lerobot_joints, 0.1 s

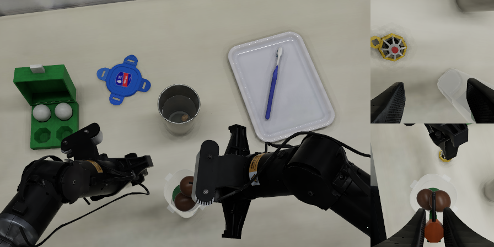R joints 43 77 -68 17 60 -38, 195 -32 263, 12 52 -85, 97 -23 -1, 16. L joints -28 84 -50 -21 43 -25, 250 108 142, 15 -34 -93, 17 -92 37, 60. Camera 90 17 914, 31 -4 -95, -13 -99 0
{"right_j1.pos": 42.9, "right_j2.pos": 76.6, "right_j3.pos": -68.4, "right_j4.pos": 17.1, "right_j5.pos": 60.0, "right_j6.pos": -37.9, "right_grip.pos": 16, "left_j1.pos": -27.6, "left_j2.pos": 83.6, "left_j3.pos": -49.8, "left_j4.pos": -21.3, "left_j5.pos": 42.6, "left_j6.pos": -25.5, "left_grip.pos": 60}

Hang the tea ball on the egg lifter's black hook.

{"right_j1.pos": 42.9, "right_j2.pos": 76.6, "right_j3.pos": -68.4, "right_j4.pos": 17.1, "right_j5.pos": 60.0, "right_j6.pos": -37.9, "right_grip.pos": 11, "left_j1.pos": -26.3, "left_j2.pos": 87.8, "left_j3.pos": -52.2, "left_j4.pos": -18.6, "left_j5.pos": 41.9, "left_j6.pos": -44.8, "left_grip.pos": 61}
